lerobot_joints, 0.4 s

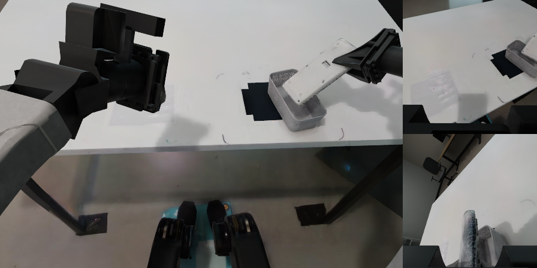R joints -22 118 98 -11 -52 32, 530 -312 160, 79 52 -32, 7 -60 -80, 20. L joints -18 80 80 -34 5 3, 372 113 216, 75 -34 -57, -40 -91 1, 36. Camera -14 28 614, 60 -1 -80, -1 -100 1
{"right_j1.pos": -22.3, "right_j2.pos": 118.3, "right_j3.pos": 97.7, "right_j4.pos": -11.1, "right_j5.pos": -51.8, "right_j6.pos": 31.5, "right_grip.pos": 26, "left_j1.pos": -18.5, "left_j2.pos": 80.5, "left_j3.pos": 79.6, "left_j4.pos": -34.0, "left_j5.pos": 4.5, "left_j6.pos": 2.7, "left_grip.pos": 48}

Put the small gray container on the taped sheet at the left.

{"right_j1.pos": -23.2, "right_j2.pos": 109.7, "right_j3.pos": 99.1, "right_j4.pos": -13.3, "right_j5.pos": -47.6, "right_j6.pos": 22.1, "right_grip.pos": 0, "left_j1.pos": -24.2, "left_j2.pos": 87.9, "left_j3.pos": 78.9, "left_j4.pos": -26.4, "left_j5.pos": 9.6, "left_j6.pos": 6.7, "left_grip.pos": 49}
